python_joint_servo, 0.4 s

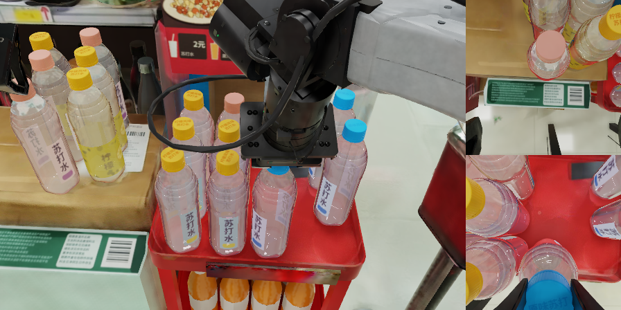R joints 39 84 79 -67 15 37, 271 -65 200, 40 -1 -92, 0 -100 1, 30. L joints 13 78 98 -83 7 12, 281 278 306, 47 -1 -88, 1 -100 1, 98. Camera -85 1 551, 72 -2 -70, -1 -100 1
right.servo_j([0.684, 1.460, 1.380, -1.170, 0.263, 0.642])
right.gripper.move(0.030)
left.servo_j([0.235, 1.357, 1.708, -1.443, 0.118, 0.203])
left.gripper.move(0.098)

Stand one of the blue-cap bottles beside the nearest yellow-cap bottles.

right.servo_j([0.681, 1.463, 1.384, -1.171, 0.257, 0.634])
right.gripper.move(0.053)
